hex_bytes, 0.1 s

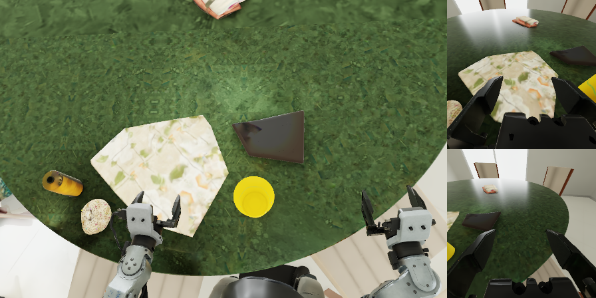R 255 707 115, -8 26 96, 100 2 8, 82. L -230 750 122, 13 41 90, 99 -1 -14, 81. Camera 866, -11 95 30, 99 11 0

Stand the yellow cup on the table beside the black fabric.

8008008008008008000008067F48038147FC804000
